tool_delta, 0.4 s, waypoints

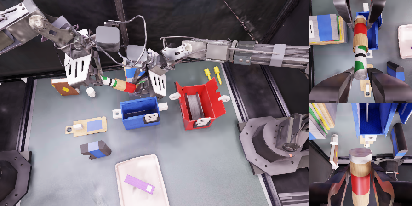R -65 535 311, -71 70 -10, 13 -1 -99, 29. L -152 458 300, 26 96 3, 13 0 -99, 19. Camera 732, 0 90 44, 100 0 0

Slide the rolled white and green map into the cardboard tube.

R500500500499500499490 L509500515500500500484
